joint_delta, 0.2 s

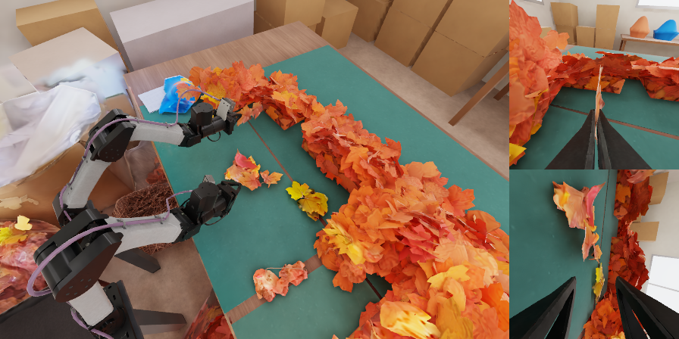R joints 11 109 52 27 -5 -88, 488 -60 111, 83 25 -49, 49 6 87, 49. L joints 2 142 99 30 -3 -5, 682 213 136, 97 11 -23, 12 -99 6, 2. Camera 323 -406 838, 31 44 -84, 81 -58 0

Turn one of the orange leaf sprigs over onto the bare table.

R538537510534557555499 L498499498502496764498
